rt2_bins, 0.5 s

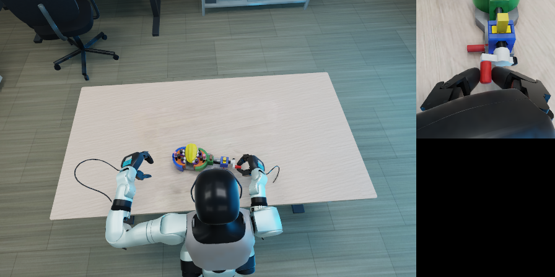R 292 -115 54, 11 72 -69, 98 -18 -2, 13, tips -10 72 124, -9 93 122, -47 42 55. L 261 272 174, -3 -49 -87, 100 -7 0, 48, tips 13 52 127, 14 108 132, 46 40 54. Camera -112 27 1105, 47 -1 -88, -5 -100 -2

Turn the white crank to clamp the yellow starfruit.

0 132 128 134 128 128 128 255 128 128 128 128 128 128 128 128 128 128 128 128 128 128 128 111 128 128 128 128 128 128 128 128 128
